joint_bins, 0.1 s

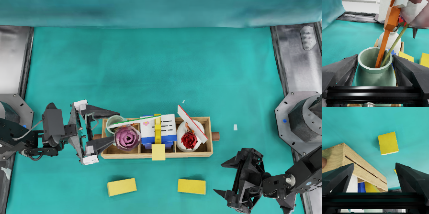R joints 44 -3 45 -46 38 -76, -166 -176 87, 12 52 -85, -92 37 10, 66. L joints -28 -1 62 133 62 -159, -42 96 182, 23 -97 -10, -97 -24 1, 51. Camera -222 0 827, 33 -2 -94, -1 -100 2

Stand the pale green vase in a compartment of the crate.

126 132 124 133 124 107 240 128 128 128 128 128 127 114
